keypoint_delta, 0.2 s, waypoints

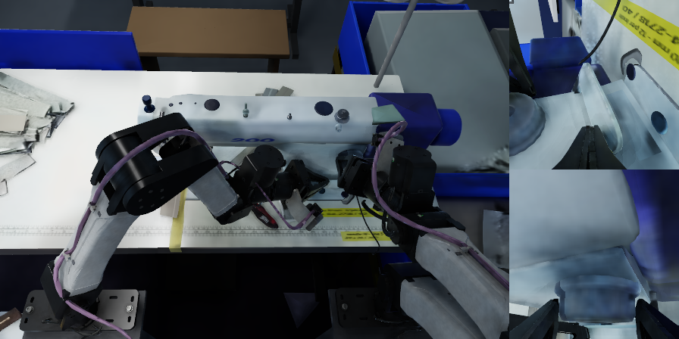R 225 641 407, -26 52 81, 91 42 3, 51. L 176 697 396, 91 30 29, -28 95 -10, 0. Camera 758, 3 85 52, 100 -4 0

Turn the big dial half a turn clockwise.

R514508500485457502446481504 L498503500498506497499506498
